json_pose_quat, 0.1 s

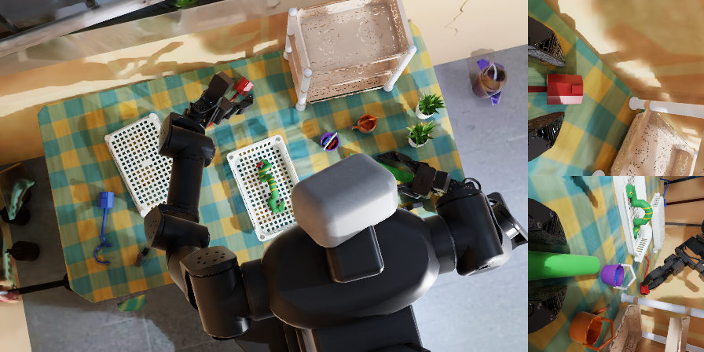R 234 -226 13, 54 77 -34, 83 -55 10, 52. L 538 82 23, 42 -60 -68, -82 -57 0, 59. Camera 19 146 1798, 15 -4 -99, -24 -97 0
{"right": {"position": [0.234, -0.226, 0.013], "rotation": [0.238, -0.707, -0.412, -0.523], "gripper": 0.052}, "left": {"position": [0.538, 0.082, 0.023], "rotation": [0.185, 0.813, -0.425, 0.353], "gripper": 0.059}}

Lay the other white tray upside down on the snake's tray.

{"right": {"position": [0.232, -0.227, 0.018], "rotation": [0.239, -0.704, -0.415, -0.525], "gripper": 0.055}, "left": {"position": [0.536, 0.083, 0.029], "gripper": 0.062}}
